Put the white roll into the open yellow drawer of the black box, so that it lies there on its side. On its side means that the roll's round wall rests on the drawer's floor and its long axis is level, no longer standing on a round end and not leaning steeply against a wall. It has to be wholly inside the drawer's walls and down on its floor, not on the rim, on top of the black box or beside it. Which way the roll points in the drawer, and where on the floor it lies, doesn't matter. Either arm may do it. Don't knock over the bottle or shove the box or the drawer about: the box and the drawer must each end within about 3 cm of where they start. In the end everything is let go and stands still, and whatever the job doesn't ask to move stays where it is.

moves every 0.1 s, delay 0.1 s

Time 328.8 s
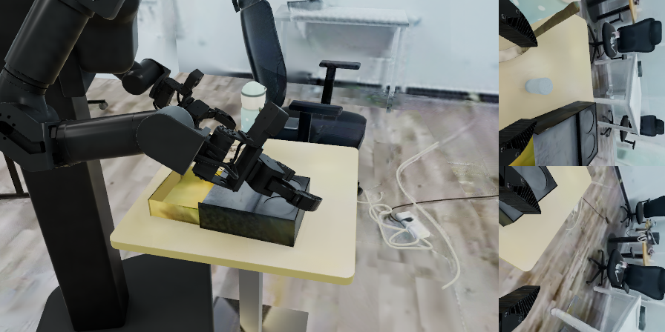C532 R530632442576556532539499408106e398585431 L486658546581546465460500408106e368578586

L502502497e505502507
hold
hold
hold
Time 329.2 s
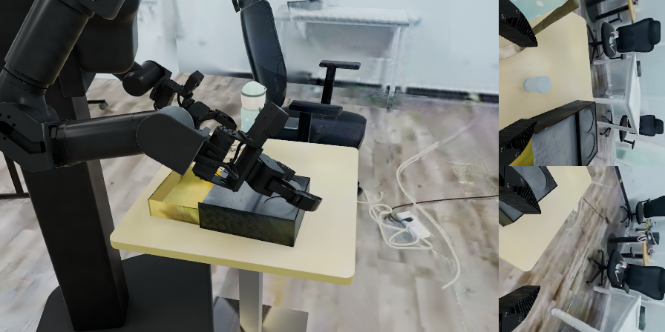C532 R530632442576556532539499408106e398585431 L487659545582546465460500408106e370579588

hold
L505511498499502500465
L510521495498504499465
L517526492499504499469
L521527489500502500482
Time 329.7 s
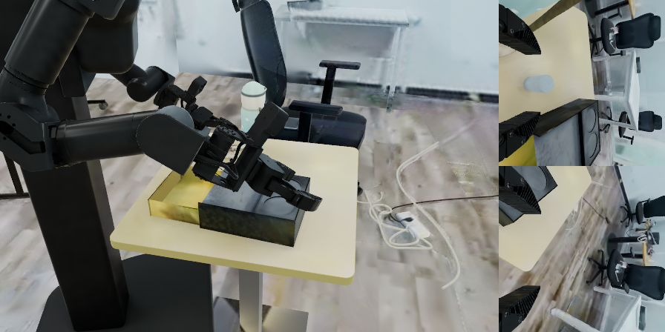C532 R530632442576556532539499408106e398585431 L488663544581545462457499410089e373581588

L522522489500501500495
L519518490e525514498
L516515491e524511501
L512511493
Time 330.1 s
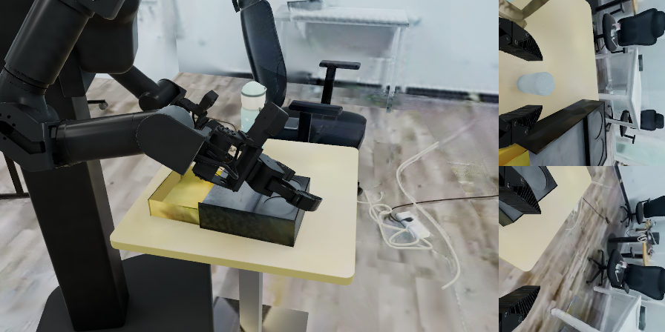C532 R530632442576556532539499408106e398585431 L496672540580545460456499410071e384588585

L510508495
L507505496501500500500
L504503497
L501502498500500500460e505500506
